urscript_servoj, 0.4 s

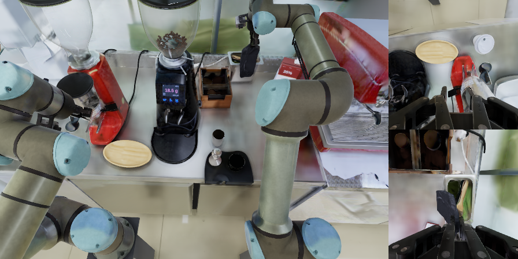R joints 92 -50 49 -105 -99 88, 828 -208 274, 27 -14 -95, 96 8 26, 9. L joints 75 -135 125 -104 -83 -6, 317 418 343, 42 2 -91, 11 99 7, 38. Camera -114 49 934, 55 0 -83, 4 -100 2
servoj([1.6067, -0.8713, 0.8570, -1.8302, -1.7251, 1.5397]) # right
rq_move(228) # right
servoj([1.3121, -2.3602, 2.1798, -1.8204, -1.4522, -0.0969]) # left
rq_move(145) # left

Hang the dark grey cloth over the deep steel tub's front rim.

servoj([1.6069, -0.7377, 0.6873, -1.7899, -1.7259, 1.5403]) # right
rq_move(255) # right
rq_move(144) # left
